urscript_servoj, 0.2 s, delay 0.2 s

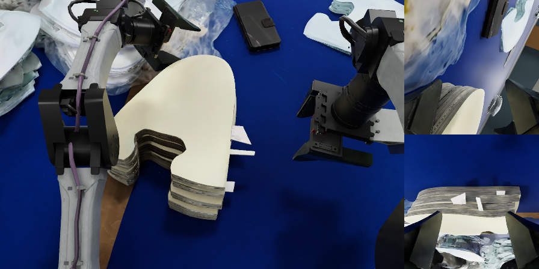R joints -6 100 87 -76 -9 95, 326 -164 152, 3 16 -99, -98 19 0, 87. L joints 1 158 147 -40 44 -51, 613 61 81, 46 -69 -56, 33 -45 83, 87. Camera 1 0 711, 50 3 -86, 1 -100 -2
servoj([-0.1069, 1.7398, 1.5125, -1.3332, -0.1588, 1.6573]) # right
rq_move(1) # right
servoj([0.0187, 2.7653, 2.5731, -0.6922, 0.7696, -0.8839]) # left
rq_move(1) # left

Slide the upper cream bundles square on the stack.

rq_move(0) # right
servoj([0.0190, 2.7659, 2.5669, -0.6802, 0.7903, -0.8852]) # left
rq_move(0) # left
